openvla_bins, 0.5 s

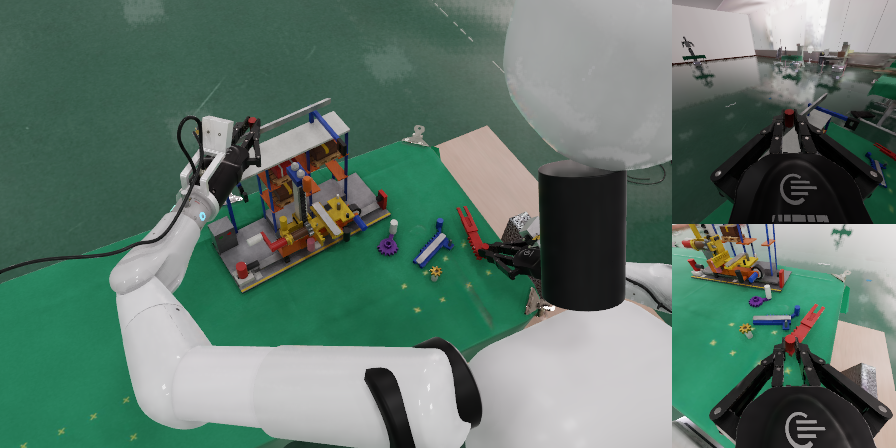R 341 60 1333, -64 -14 75, 65 -63 43, 16. L -164 -194 1140, 28 -67 68, 96 25 -15, 16. Camera 1196, 0 -57 -82

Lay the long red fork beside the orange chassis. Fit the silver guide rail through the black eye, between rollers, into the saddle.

95 135 118 127 115 112 0 125 151 112 121 123 132 0
